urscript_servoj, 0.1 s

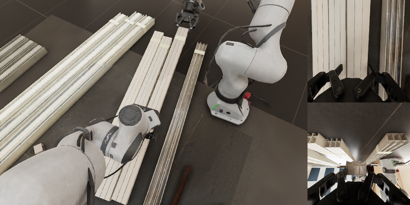R joints 98 -59 -133 -85 -2 78 43, 407 -706 122, -24 85 -47, -97 -26 1, 64. L joints -33 20 -28 -135 23 159 -8, 231 -42 62, 4 -13 -99, -96 -29 0, 88. Camera 39 135 886, 27 -38 -88, -82 -57 0
servoj([1.7035, -1.0322, -2.3212, -1.4907, -0.0401, 1.3690, 0.7499]) # right
rq_move(70) # right
servoj([-0.5831, 0.3562, -0.4939, -2.3594, 0.4021, 2.7836, -0.1455]) # left
rq_move(0) # left

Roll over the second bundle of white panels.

servoj([1.6894, -1.1033, -2.3252, -1.4117, 0.0492, 1.1717, 0.7644]) # right
rq_move(185) # right
servoj([-0.6169, 0.3506, -0.4935, -2.3677, 0.4085, 2.7870, -0.1785]) # left
rq_move(1) # left
